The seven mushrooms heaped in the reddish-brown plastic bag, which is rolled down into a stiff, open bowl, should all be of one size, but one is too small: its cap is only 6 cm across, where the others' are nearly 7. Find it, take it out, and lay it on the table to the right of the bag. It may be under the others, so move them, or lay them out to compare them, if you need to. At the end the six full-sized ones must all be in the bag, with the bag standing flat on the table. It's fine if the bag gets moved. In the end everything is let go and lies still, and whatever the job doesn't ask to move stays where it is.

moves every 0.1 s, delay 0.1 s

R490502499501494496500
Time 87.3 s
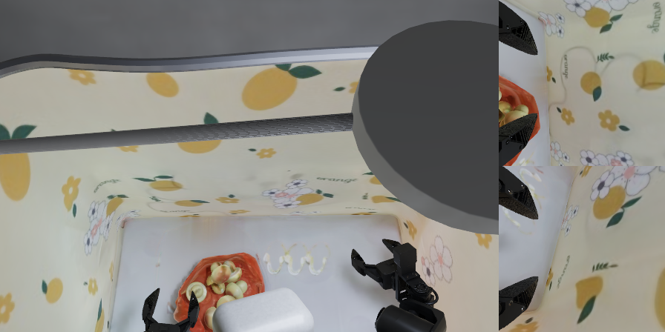C561 R578788339474560576595502531092e571777221 L439787309509527596600498491092e434732168

R481503497501487491500
R470507494502481487500
R464508493503477485500
R458512491504473483500e536476475
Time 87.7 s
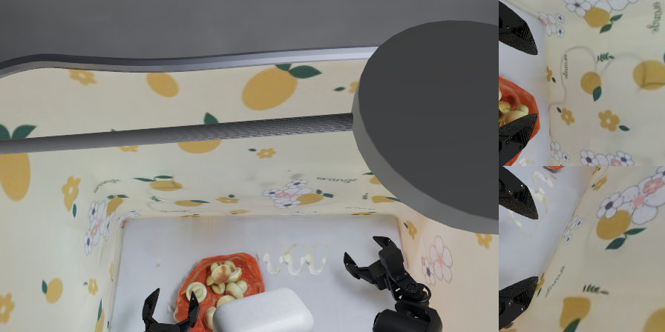C561 R570788339467561573586487550092e577774216 L439787309509527596600498491092e434732168

R456512491506471482500e542474481
R454514488507470481500
R454514489508471481500
R453513490509471481500
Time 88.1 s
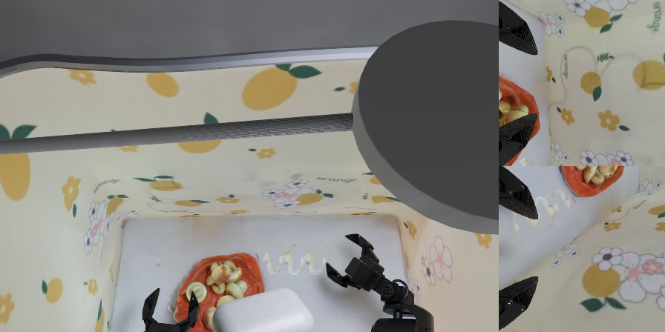C561 R552791336456562564552460575092e591765211 L439787309509527596600498491092e434732168

R453512491510471480500
R454511491511471479500
R453510491512471479500
R453509492512471479500
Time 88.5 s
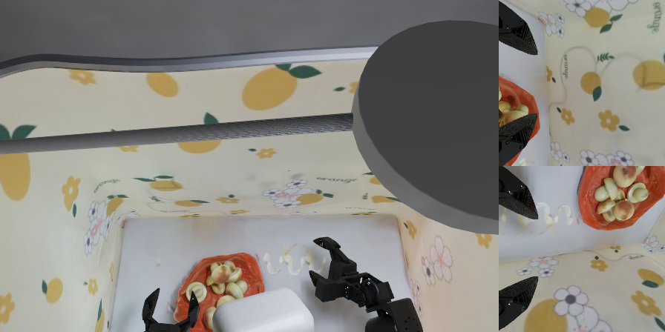C561 R534795332450566556504438578092e604758218 L439787309509527596600498491092e434732168

R453509492512471478500
R453508493512470477500
R452508493512470477500
R453506495512470476500
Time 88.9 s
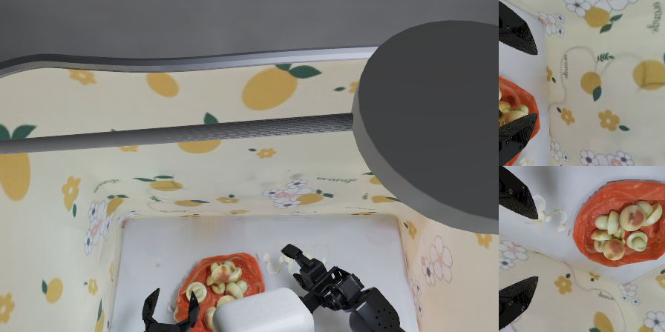C561 R515799328451573547453432556092e609759237 L439787309509527596600498491092e434732168

R453505495512470475500
R452504497511469475500
R452504497510468474500
R453503499509467474500
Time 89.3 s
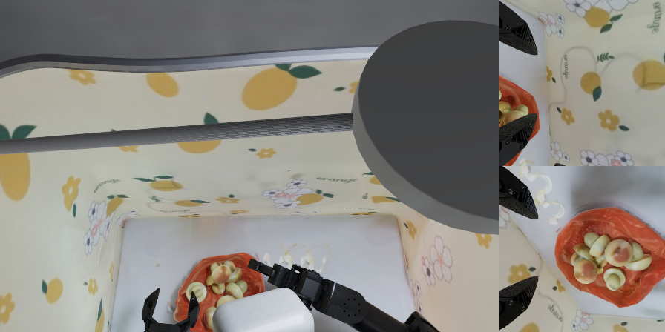C561 R498803324460583540414451516092e598766259 L439787309509527596600498491092e434732168

R453504499507467474500
R457504499505469476500
R460503499504471479500
R469503500503477483500e460471553
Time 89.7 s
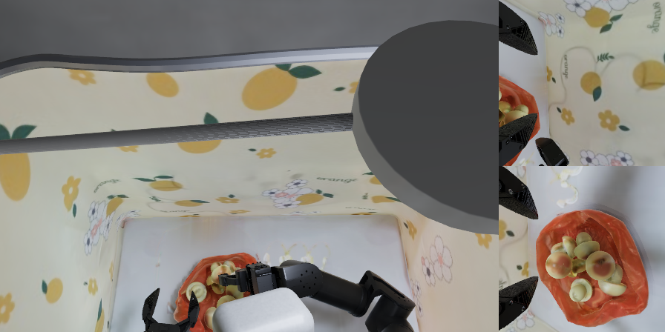C561 R480805321474591532406484470092e577765284 L439787309509527596600498491092e434732168

R475502500502481486500e467467546
R489501502502490491500
R497500503501497497500
hold
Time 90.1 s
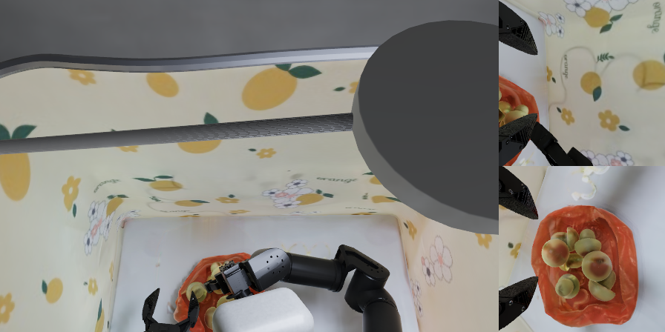C561 R472806320482594530413499451092e564756298 L439787309509527596600498491092e434732168

hold
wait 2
R495509500501494498495
R490518499502487495495
R488527503502491496500e488488512
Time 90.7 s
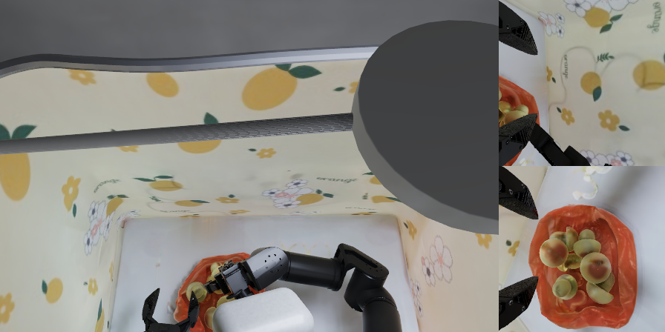C561 R471808320482594530416502445091e563755299 L439787309509527596600498491092e434732168

R489532508501497498500e491492508
R497523507
R497519504
R495521506
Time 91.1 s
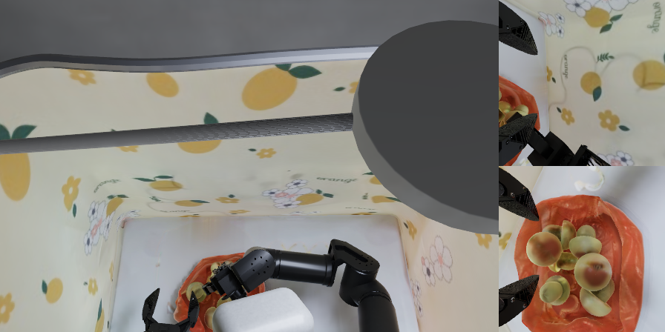C561 R467818323483594530419505441088e559753301 L439787309509527596600498491092e434732168

R496522505
R498517503
R498512502e498497502
R498509501e499497503
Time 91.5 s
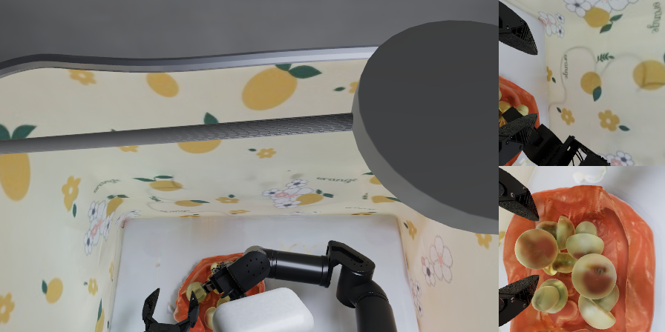C561 R466826325483594530419504441088e558754301 L439787309509527596600498491092e434732168

R499504502500499500460
R499501501500499500460
R500500501501500500462
R500500500501500500479
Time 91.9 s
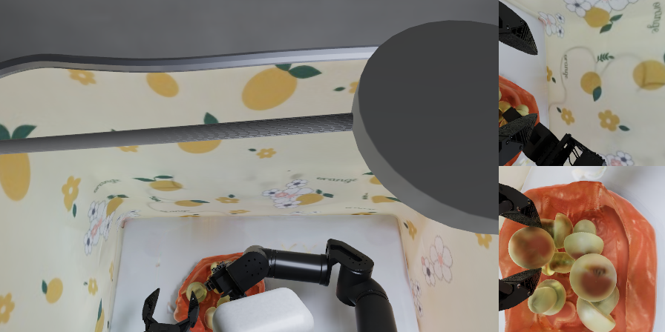C561 R466827325483594530420504440067e557753302 L439787309509527596600498491092e434732168

R500500499500500500479
R500500499500500500479
R500492500
R500484500
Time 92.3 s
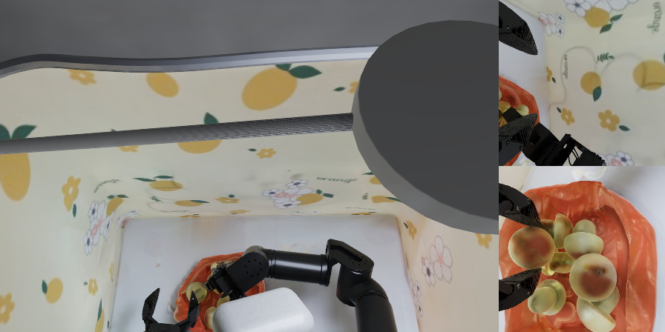C561 R466827325483594530420505440067e557753302 L439787309509527596600498491092e434732168

R498472501
R498466502
R498464502
R499465503
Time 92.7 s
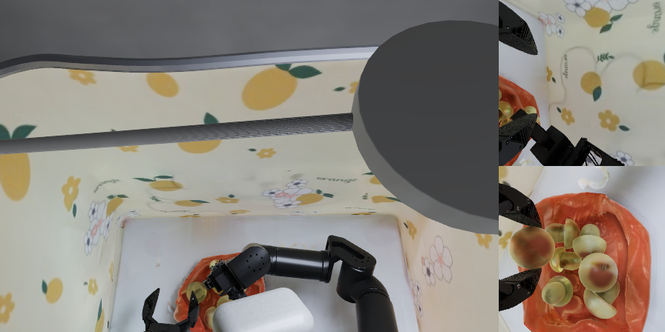C561 R466817324483594530420505440067e558750304 L439787309509527596600498491092e434732168

R499479502e502487509
R498491502e502491506
R501499501
hold
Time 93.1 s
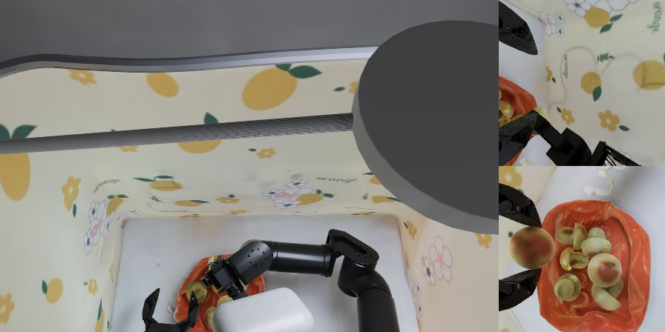C561 R466810325483594530420505440068e558747306 L439787309509527596600498491092e434732168

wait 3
R510499492497502499490 L495499499
R521499485494505498490 L490498498
R534499478490508497490 L482496495e471486501
R540498473488510496490e531494498 L477494494e462481502
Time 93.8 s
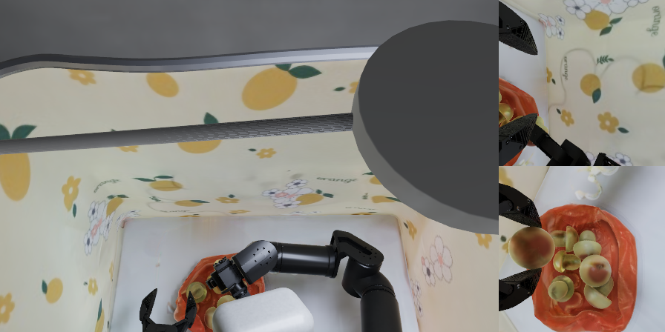C561 R472810321487596525417503444068e563747305 L436786308509526596600497492092e432731167

R546505469487511495490e535492497 L477496492
R550512468487511493490 L475496492
R534530478487510494490 L479497494e474481504
R514542488489508496490e501504497 L483498496e470483506
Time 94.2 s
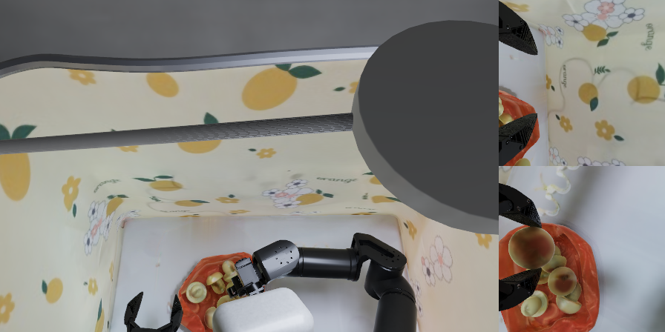C561 R490813310497600508409501457068e574746304 L427783306509526596600497492092e423725167

R505540496494504497490e495501501 L494501497
R503531500 L497502498
R500523500 Le489495504
R500518499 Le487495505
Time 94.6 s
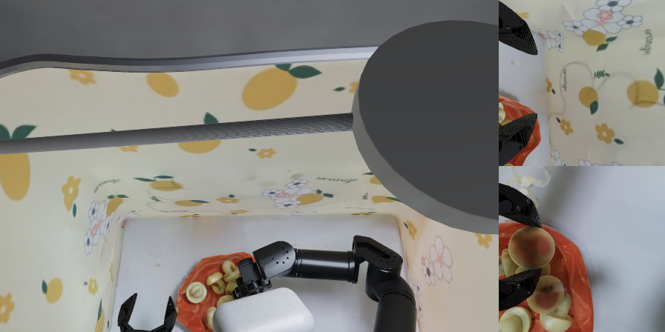C561 R492827308500600501407501462068e574748303 L424783305509526596600498491092e416721169

R500513499 L502502499
R500510499
R500507499500501500516
R501505499499501500516e500498502
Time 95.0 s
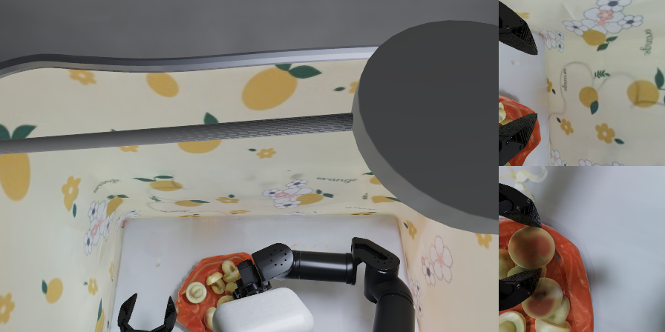C561 R492831308500600502408501462068e573749302 L424783305510527596600498491092e413720169

R501504498499500500513e500497502
R501501501500500499506
hold
hold
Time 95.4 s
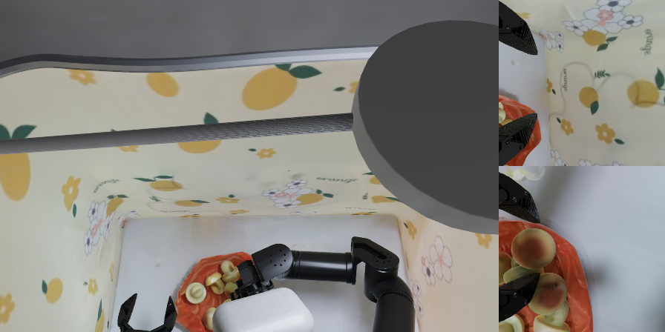C561 R492832308500600501407501462082e573749302 L424783305509527596600498491092e413720170

hold
hold
R500490500
R500480500
R497467502503499502500 Le493497503
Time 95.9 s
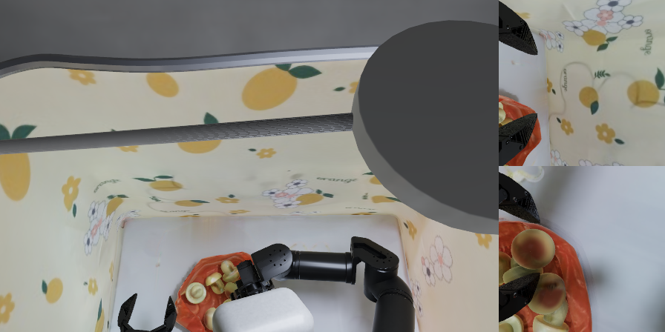C561 R492830307501600500407501462082e573748303 L424783305509527596600498491092e413720170

R496461503506498502500 Le493497503
R476466501514494503505
R455474499521491504505e472494512
R444488491521490505508e458499511
